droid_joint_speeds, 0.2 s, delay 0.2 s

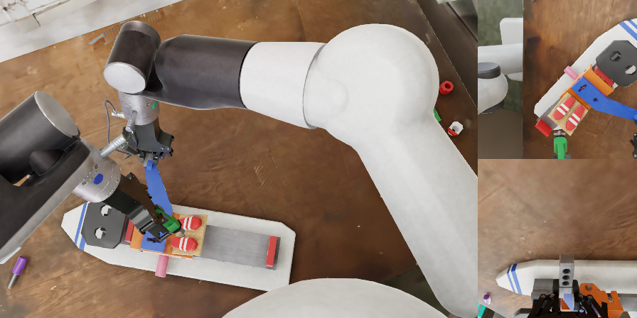R joints 100 -3 -132 -49 -133 18 -69, 456 35 118, -21 16 -97, -59 -81 -1, 16. L joints -129 27 127 -99 97 -47 56, 315 54 273, -29 -26 -92, 95 6 -32, 9. Camera 154 5 979, 25 -12 -96, -44 -90 0

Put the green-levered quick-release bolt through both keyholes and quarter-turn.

[0.00, 0.00, 0.00, 0.00, 0.00, 0.00, 0.00, 1.00, 0.00, 0.00, 0.00, 0.00, 0.00, 0.00, 0.00, 1.00]
